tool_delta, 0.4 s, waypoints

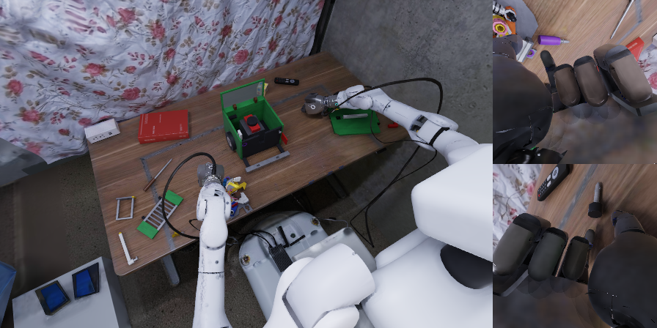R 335 940 925, 5 46 89, 100 -10 0, 33, tips -64 -140 232, -63 -183 231, -25 -142 141, -5 -144 132, 11 -151 128. L -109 832 393, -15 99 -6, -50 -2 87, 27, tips -70 146 215, -70 184 219, -35 149 126, -22 154 116, -3 163 109. Camera 963, 0 86 51, 100 0 0

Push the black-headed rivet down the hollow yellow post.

R518484513501502504503t501499500i500500500l500500500 L500500500500500500503t500501500i500499500
